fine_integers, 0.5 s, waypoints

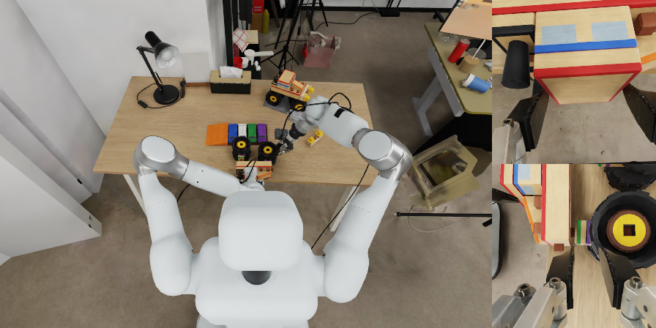R 572 -92 135, -1 44 -90, 100 3 0, 25. L 471 17 53, 60 2 -80, 2 -100 0, 63. Camera -171 20 1177, 55 2 -84, 2 -100 -1
57245,-9244,13528,-19345,-19986,-4520,2458,47102,1736,5325,-29719,-359,-9906,6312

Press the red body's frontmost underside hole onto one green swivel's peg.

60215,-7685,12028,-19378,-19967,-4523,2432,47102,1736,5325,-29812,-393,-9895,5262
